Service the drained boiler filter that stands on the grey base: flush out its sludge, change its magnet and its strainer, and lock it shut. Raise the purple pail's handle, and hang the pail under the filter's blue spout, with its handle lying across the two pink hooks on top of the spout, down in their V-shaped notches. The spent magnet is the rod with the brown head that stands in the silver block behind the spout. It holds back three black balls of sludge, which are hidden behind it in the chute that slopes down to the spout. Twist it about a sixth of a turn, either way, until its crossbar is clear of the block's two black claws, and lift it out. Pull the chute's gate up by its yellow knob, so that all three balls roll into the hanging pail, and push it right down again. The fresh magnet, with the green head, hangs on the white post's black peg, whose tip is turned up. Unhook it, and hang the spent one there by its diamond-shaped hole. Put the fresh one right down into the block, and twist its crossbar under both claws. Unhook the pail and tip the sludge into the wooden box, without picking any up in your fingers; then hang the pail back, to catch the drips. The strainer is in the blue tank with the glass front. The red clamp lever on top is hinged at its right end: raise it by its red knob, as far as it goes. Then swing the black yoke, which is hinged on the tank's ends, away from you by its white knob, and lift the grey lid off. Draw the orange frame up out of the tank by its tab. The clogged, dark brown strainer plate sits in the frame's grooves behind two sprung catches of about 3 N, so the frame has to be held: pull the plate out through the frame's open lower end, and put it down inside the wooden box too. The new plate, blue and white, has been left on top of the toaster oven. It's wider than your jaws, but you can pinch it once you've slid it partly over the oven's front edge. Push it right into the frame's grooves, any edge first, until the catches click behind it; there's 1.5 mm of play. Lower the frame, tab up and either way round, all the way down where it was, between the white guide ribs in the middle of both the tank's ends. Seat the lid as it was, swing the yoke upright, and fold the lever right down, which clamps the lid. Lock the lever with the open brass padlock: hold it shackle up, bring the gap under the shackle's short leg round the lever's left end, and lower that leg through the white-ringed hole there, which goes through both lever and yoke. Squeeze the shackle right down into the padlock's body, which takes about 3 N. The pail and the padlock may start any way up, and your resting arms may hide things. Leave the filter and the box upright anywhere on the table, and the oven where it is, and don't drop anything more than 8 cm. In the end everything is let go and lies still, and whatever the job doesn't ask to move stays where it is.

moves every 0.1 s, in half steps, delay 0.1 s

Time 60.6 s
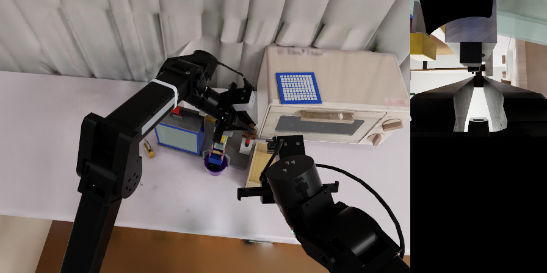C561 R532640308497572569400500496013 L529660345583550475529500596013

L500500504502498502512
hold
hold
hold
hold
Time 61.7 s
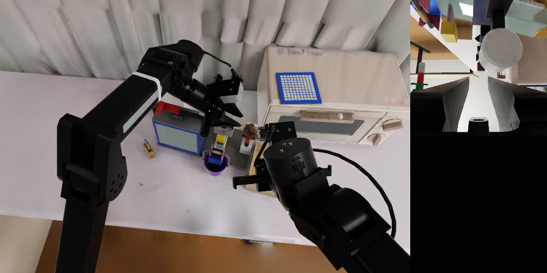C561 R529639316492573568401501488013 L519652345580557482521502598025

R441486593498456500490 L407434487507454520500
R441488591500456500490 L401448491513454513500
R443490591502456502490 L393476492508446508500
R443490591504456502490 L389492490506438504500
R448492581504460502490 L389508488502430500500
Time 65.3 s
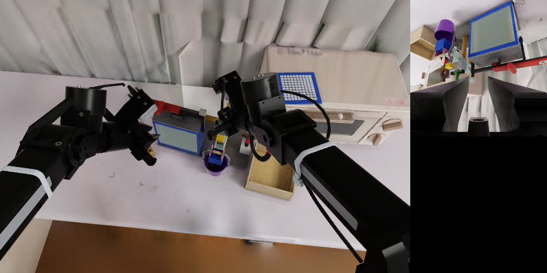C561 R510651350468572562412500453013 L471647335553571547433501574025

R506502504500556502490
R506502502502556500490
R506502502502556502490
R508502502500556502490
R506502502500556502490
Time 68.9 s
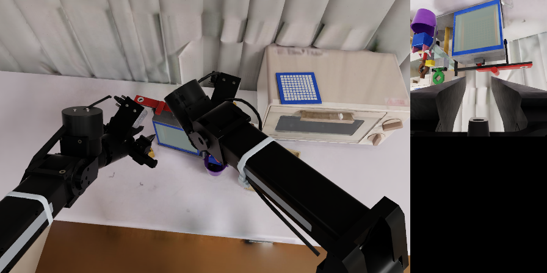C561 R509645344521573565408491539021 L464651340542556571414498551034

R489510449489542563500 L464492544533450480500
R487514447488544569500 L477490527521470487500
R487518449488546571500 L489490513510486493500
R488528457486546569500 L496492506504494498500
R484534463484546569500
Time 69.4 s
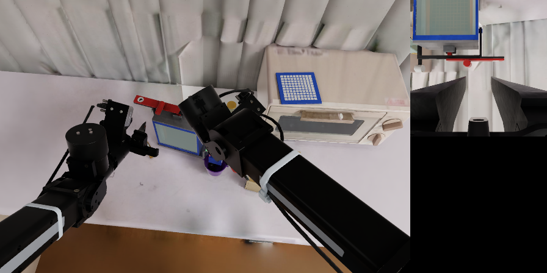C561 R507648333500584555441456568021 L460650345529543585405500533034

R489544477482548567500
R495548486482550565500
R502552496482552565500
R502552500484552565500
R502550506485550563500
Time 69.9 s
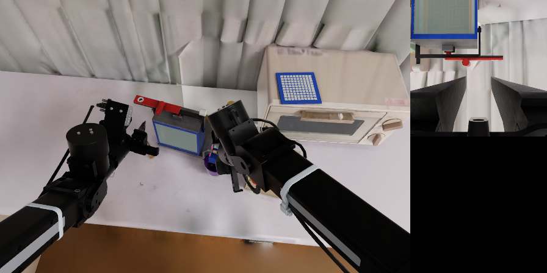C561 R507658329480586547491450586021 L460650345528542586405500531034

R503548510487548559500
R500528508492530538500
R496508504497514518500
R494500500498502506500
R498504496
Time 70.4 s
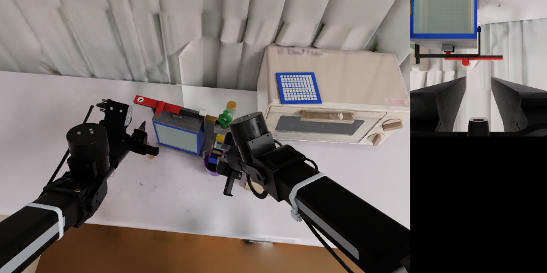C561 R507665331467581549528459587021 L460650345528542586405500531034

R498506496
R500506496
R500506496
R500504496
R502504498
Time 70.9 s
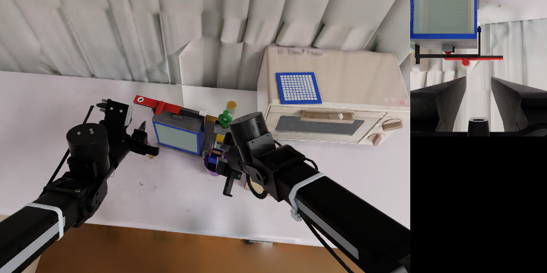C561 R507665331466581548528460587021 L460650345528542586405500531034

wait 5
R494512506492502496500
R489522515486504493500
R483526519481506491500
R485526521481508489500
R493516512490506493500
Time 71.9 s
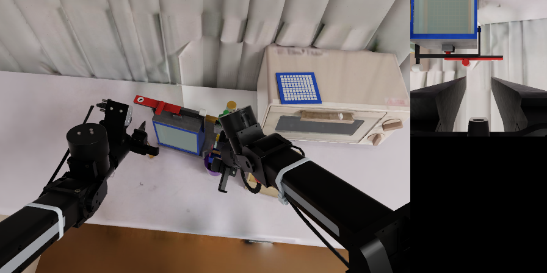C561 R504670334471587539528468591021 L460650345528542586405500531034

R500506504496504496500
R502498502
R500496504
R500496504502502498480
R500496504502502498480
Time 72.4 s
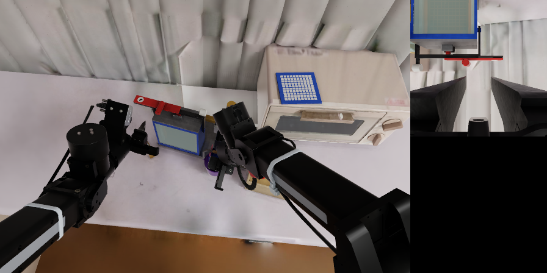C561 R504671334473588538529470591015 L460650345528542586405500531034

R500498500500500500491
R500500498498500500494
R498500498500500500494
R498500500500500500494
R500494500
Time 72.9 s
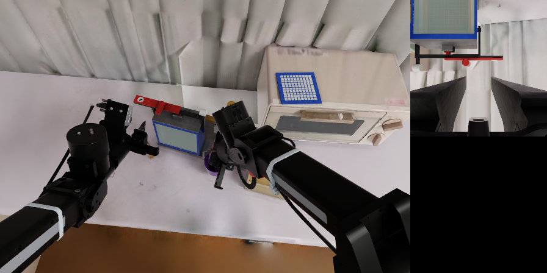C561 R504671334474588539529469591007 L460650345528542586405500531034

R500486500
R500480500
R500474502
R498478504
R498484506
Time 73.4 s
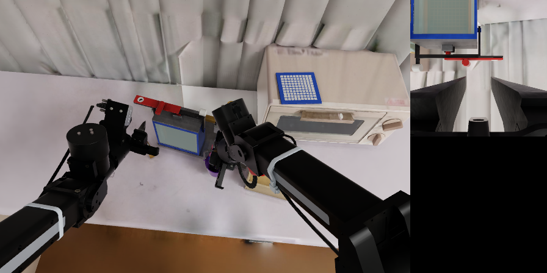C561 R505669334474589537529471591007 L460650345528542586405500531034

R498490504
R498490506
R496490500
R494490492
R486492469
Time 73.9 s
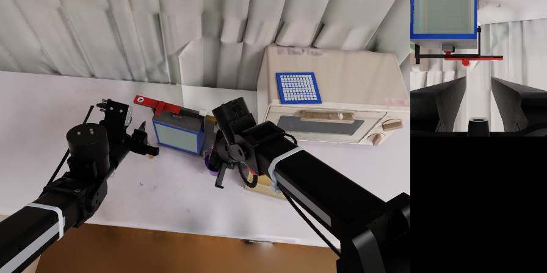C561 R504668333474589537529470591007 L460650345528542586405500531034

R483496449
R483496441
R481492443
R488466459
R492440470
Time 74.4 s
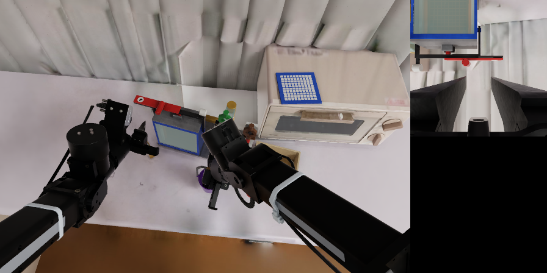C561 R500666319473589537528471592007 L460650345528542586405500531034

R515446487512498495494
R534464494520492491494
R577490508539482476494
R607498520556472465494
R618494540570468458494
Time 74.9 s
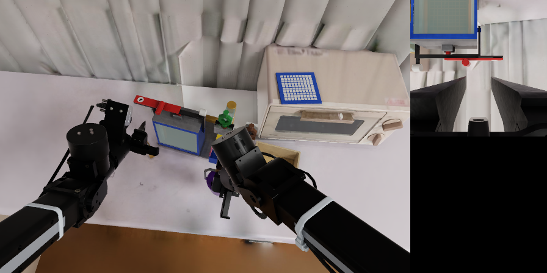C561 R511660317478583551515451586007 L460650345528542586405500531034

R611486550576468458494
R598476565578466456494
R590468575578466454494
R570464574572466456494
R554466567566466460494
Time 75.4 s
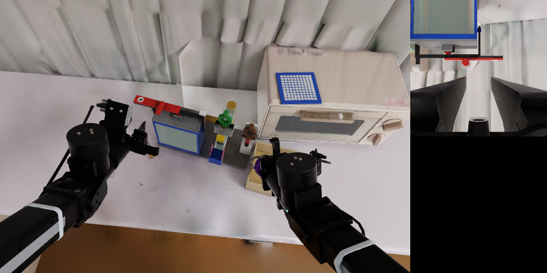C561 R536660329484554583476417550007 L460650345528542586405500531034

R523484547548472455494
R500500530535480448494
R485516517525486441494
R487528513522490435494
R489530513522492433494
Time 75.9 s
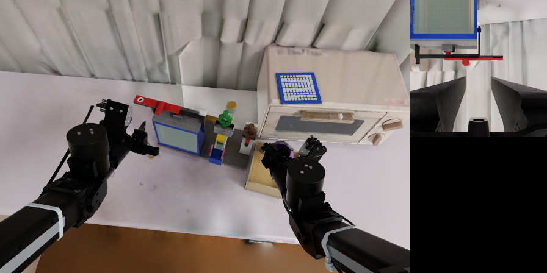C561 R536666335486541590438426525007 L460650345528542586405500531034

R489530513522494433494
R489528513518494433494
R491530511514496433494
R497528510506498436494
R498526508502500436494
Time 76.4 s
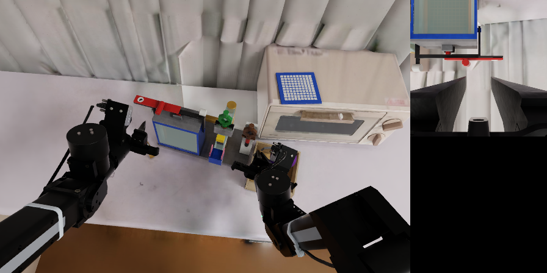C561 R532676337499539592410460516007 L460650345528542586405500531034

R502518506501502444494
R504516504499502450494
R506504504500502470494
R506498502501502486494
R506494500
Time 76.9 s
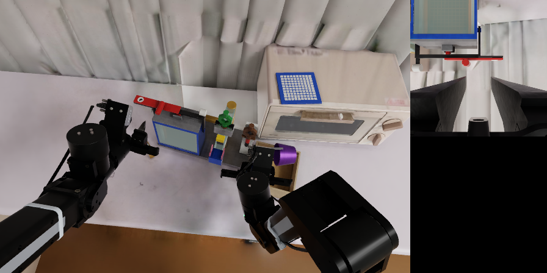C561 R532682338511539591401494515007 L460650345528542586405500531034

R504492500
R504492500
R504492500
R504492502
R502494500
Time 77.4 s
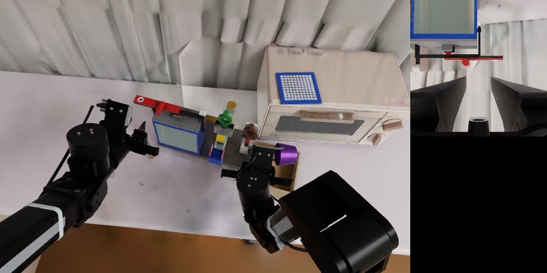C561 R532681338512539591401495515007 L460650345528542586405500531034

hold
hold
hold
hold
R502476500505500526494
R504452500509500552494
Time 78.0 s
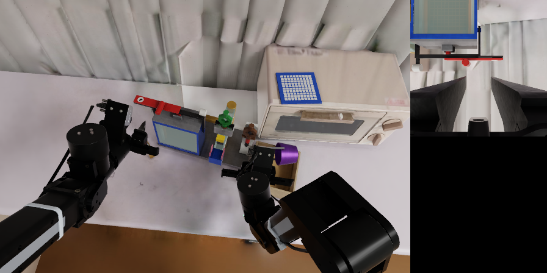C561 R532680337512538592401493516007 L460650345528542586405500531034

R508438500506502574494
R508442496500502580494
R512450491493504583494
R511456489487504583494
R513460487485504583494
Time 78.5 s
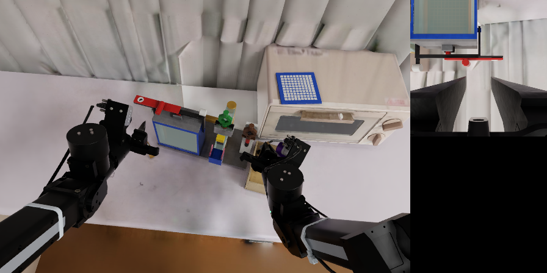C561 R537663337494536593424438519007 L460650345528542586405500531034

R511462487484504581494
R495468484482506565494
R479476481479508551494
R450478465464516546494
R429480450451526549494
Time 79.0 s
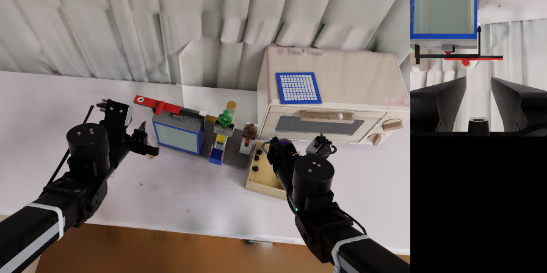C561 R536656333483542589459415532007 L460650345528542586405500531034

R418482436443536549494
R424492428439542547494
R422510438434544544494
R419522450434542542494
R416540469432536540494
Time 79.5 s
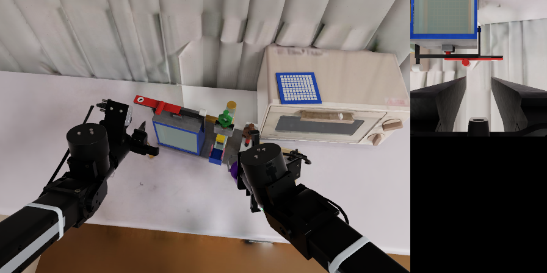C561 R513652320482573566506433574007 L460650345528542586405500531034

R415546481430530540494
R434548494446520531494
R456548496459512522494
R482554505477508511494
R495558514488504507494
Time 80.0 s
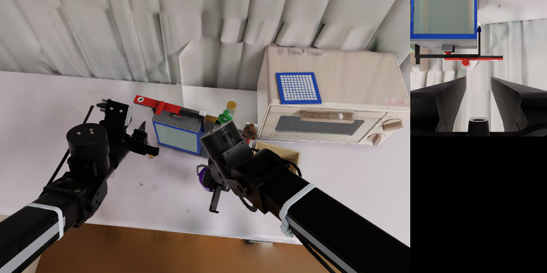C561 R501662320474587541527466590007 L460650345528542586405500531034

R501538510
R498518502
R496502498
R498504494
R500504494
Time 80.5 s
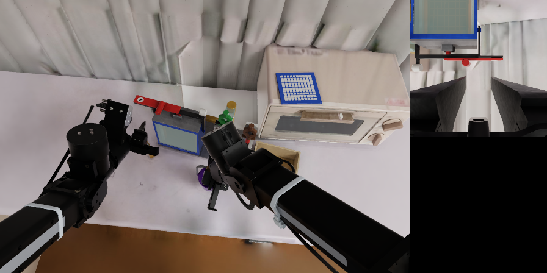C561 R500667322473588540529468590007 L460650345528542586405500531034

R498504494
R500504496
hold
hold
hold
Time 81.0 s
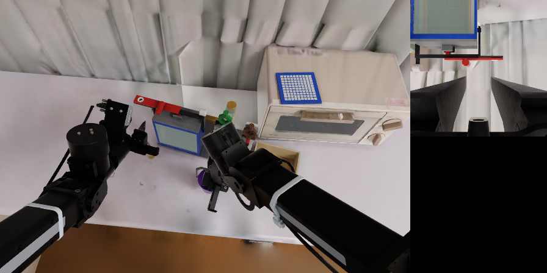C561 R500668321473588538529469591007 L460650345528542586405500531034

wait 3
R505498514
R510498528
R512498535
R512500533
R510500534
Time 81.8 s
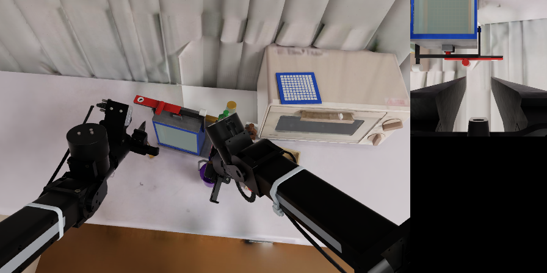C561 R502668327473588539530470590007 L460650345528542586405500531034

R512500533
R512502531
R510504530
R505516518
R502526506
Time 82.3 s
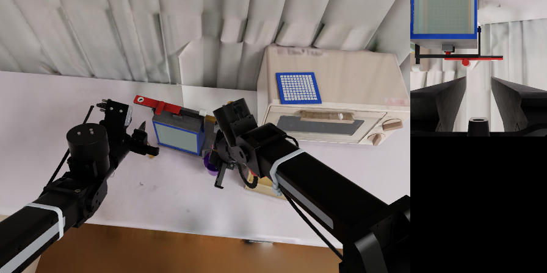C561 R505668334473588538530470591007 L460650345528542586405500531034

R500520500
R500510500
R500502500500500498516
R500502500500500498516
R500502500500500498513
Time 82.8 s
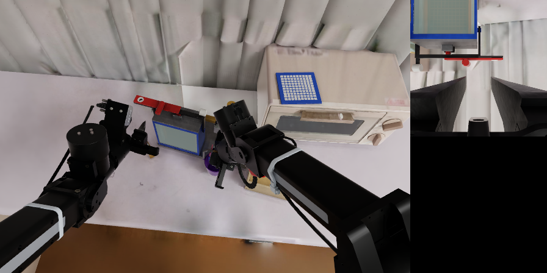C561 R505670335473588538529470591020 L460650345528542586405500531034

hold
hold
hold
hold
hold
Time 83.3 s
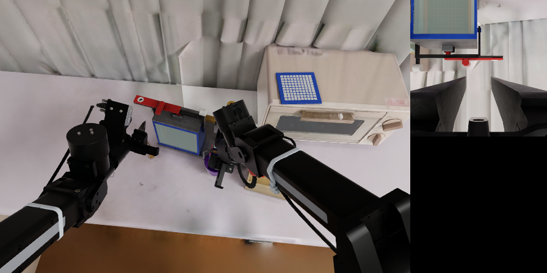C561 R505671335473588538529470591022 L460650345528542586405500531034

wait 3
R509474487502498498500 L521512517
R521450477504496498500 L542522534
R541446476513480481500 L548522539
R557464481520464467500 L540512540
R569478482525454453500 L521504525
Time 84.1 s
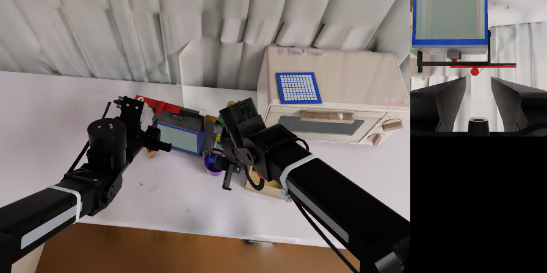C561 R509663331476588541520463591022 L467655350529544585405500532034

R573476486529448448500 L509500510
R573472488531446448500 L500496504
R574470490531444448500
R574468492533444448500
R572468492533444446500
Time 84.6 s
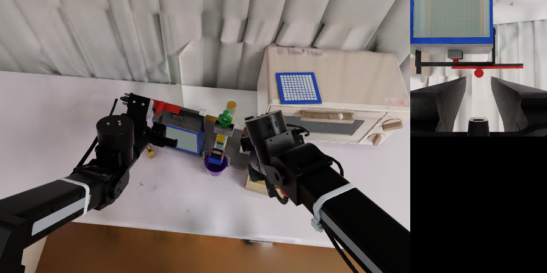C561 R526658327490584553468447578022 L469655352528543586405500531034

R570468494535444446500
R568466494535444448500
R568464494535444448500
R564462494535442448500
R562464495535440448500
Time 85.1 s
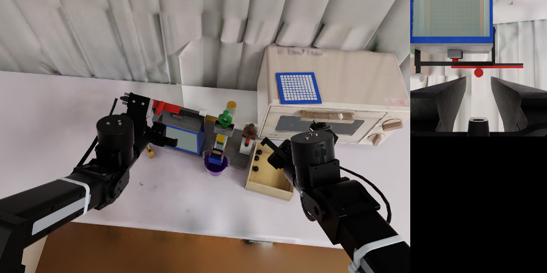C561 R543652324496572570421455542022 L469655353528543586405500531034

R560462493535440448500
R558462493535440448500
R556460493535440448500
R546464493532446454500
R534466496528452460500
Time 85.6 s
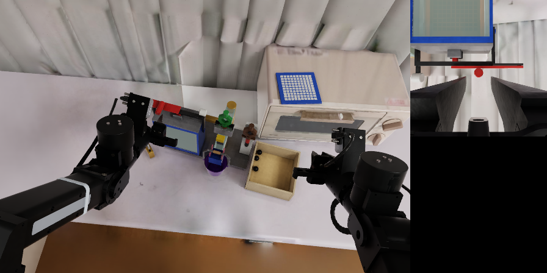C561 R560647321490557581401485498022 L469655353528543586405500531034

R512476499519468477500
R498484500511482489500
R492488502508492498500
R494490502506496500500
R496490502506498502500
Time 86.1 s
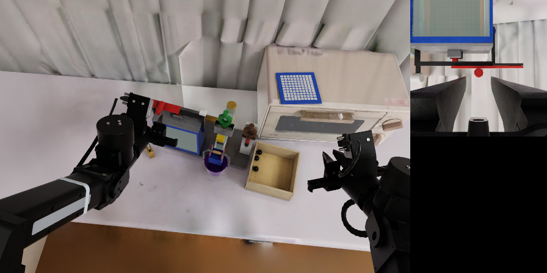C561 R563644321484552584402500481022 L469655353528543586405500531034

R496488502506498502500
R496490502
R498494500
hold
hold
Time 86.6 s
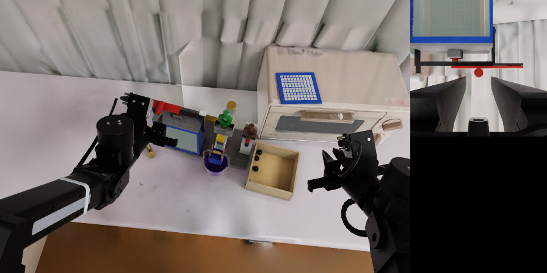C561 R563643321483550585402500480022 L469655353528543586405500531034

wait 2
L505506512
L507512524
L510514528
L510512528
L505506516
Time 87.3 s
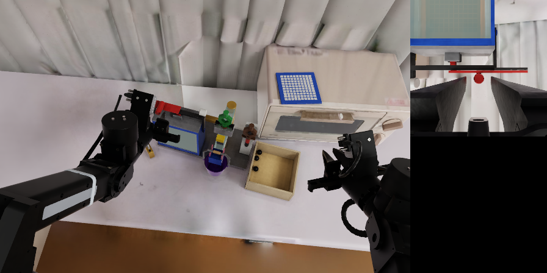C561 R563643321483550585402500480022 L470657357528543586405500531034

L502502506
hold
hold
L500502500500500498466
L500502500500500498466
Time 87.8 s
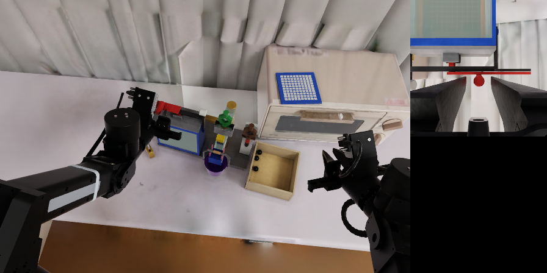C561 R563643321483550585402500480022 L471658358528542586405500531027

L500502500500500500480
L500502498500500500487
L500502498500500500487
L500502498500500500487
L508486496
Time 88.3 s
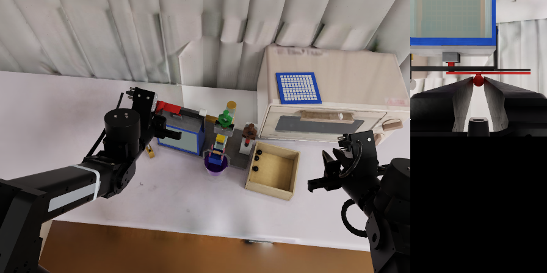C561 R563643321483550585402500480022 L471658358528542586405500531014

L516468491
L529462486
L535468484
L539482484
L541488484
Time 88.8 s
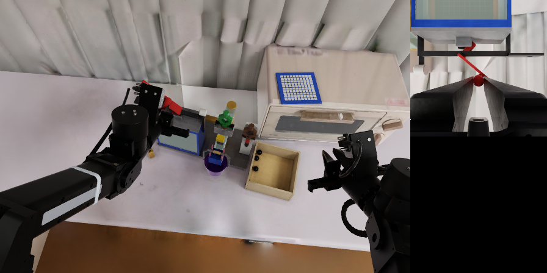C561 R563643321483550585402500480022 L476651357528541587405500531014

L541500484
L539508484
L524506491
L508504496
L506504496
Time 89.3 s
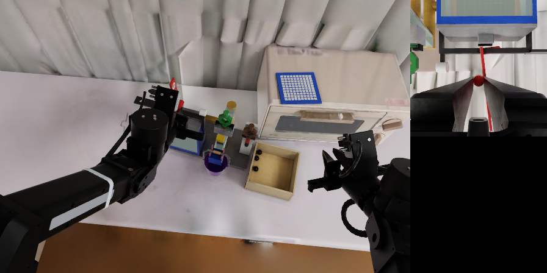C561 R563643321483550585402500480022 L483651354527541587405499530014

L506504496
L506504496496502498519
L506504496496502498519
L504504496498502500516
hold
L496496502
